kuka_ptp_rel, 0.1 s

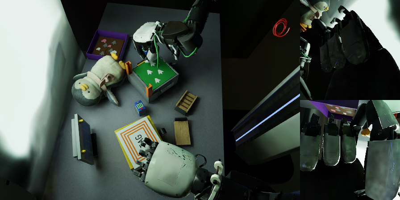R joints -17 -92 71 111 93 -129, 488 -100 83, 48 40 -78, -64 77 1, 0, tips 42 85 64, 44 60 68, 24 75 5, 38 73 -10, 51 70 -25. L joints 73 -32 57 -11 -62 35, 437 282 188, 8 -74 -67, 93 -19 31, 35, tips 34 -99 75, 37 -39 78, 22 -73 12, 37 -72 -1, 51 -71 -14. Camera 461 380 678, 1 -46 -89, -100 -2 0

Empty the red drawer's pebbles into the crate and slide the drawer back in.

R: PTP_REL {A1 0.16, A2 -0.12, A3 0.10, A4 0.04, A5 0.20, A6 0.05}
L: GRIP(40.4)
